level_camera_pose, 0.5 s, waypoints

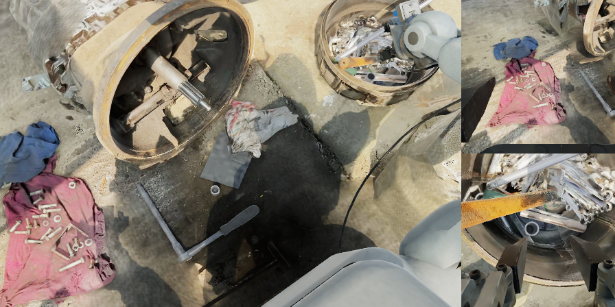R 429 1098 571, 7 95 31, 96 -15 24, 43. L -423 802 -108, -15 59 80, 98 -1 19, 101. Camera 1343, 0 96 26, 100 0 0
R607775393507595531596485524043 L394701223485559580598499519101

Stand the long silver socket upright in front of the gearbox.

R605801395499600504591499541041
